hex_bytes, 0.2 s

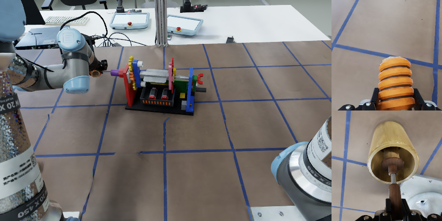R 535 432 224, -43 89 -15, 31 -1 -95, 17. L -339 546 711, -13 82 55, 97 0 24, 47. Camera 612, -2 76 65, 100 2 0

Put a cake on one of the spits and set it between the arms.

7967FB6E87FF76A801FF370088F59B6D7767A36E90
